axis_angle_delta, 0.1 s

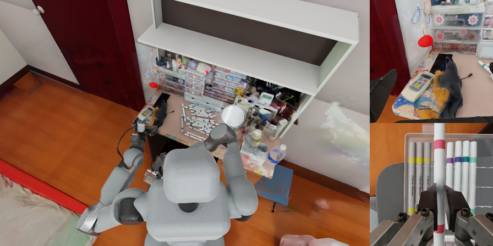R 322 178 -150, 17 31 -94, 87 -50 0, 12. L 545 220 212, 96 -12 -23, -12 -99 0, 100. Camera -182 31 1235, 56 -3 -83, -3 -100 2

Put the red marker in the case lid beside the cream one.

right position: -0.4 0.0 -4.4; rotation: -0.52 0.20 -0.83 0.8; gripper: 0.0
